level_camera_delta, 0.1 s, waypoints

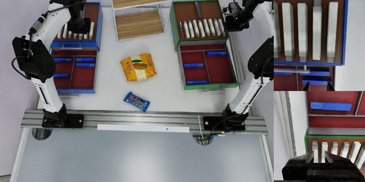R 468 727 615, -3 96 28, -100 -1 -7, 23. L -276 715 594, -9 95 29, 100 10 -1, 22. Camera 898, 0 94 35, 100 0 0

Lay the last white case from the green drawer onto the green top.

R480490460502499500499 L490500460502502502501
